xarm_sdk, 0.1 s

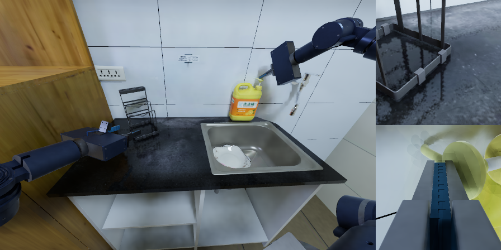R 649 -664 439, 81 -6 -58, -58 3 -81, 0. L 601 28 299, 72 -64 -27, -67 -75 1, 92. Base. Head -23 31. Camera 143 -29 572, 79 -33 -52, -38 -92 1
right.set_servo_cartesian([649.5, -664.4, 438.6, -125.5, -0.5, -93.5])
right.set_gripper_position(0)
left.set_servo_cartesian([600.9, 28.3, 298.8, 178.9, -74.1, -40.7])
left.set_gripper_position(846)
base.move(0.0, 0.0, 0.0)
head.move(-23.0, 31.5)

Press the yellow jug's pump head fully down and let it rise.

right.set_servo_cartesian([648.9, -664.9, 433.6, -126.0, -0.2, -93.9])
left.set_servo_cartesian([600.9, 28.4, 298.6, 178.7, -74.2, -40.4])
head.move(-22.9, 31.5)
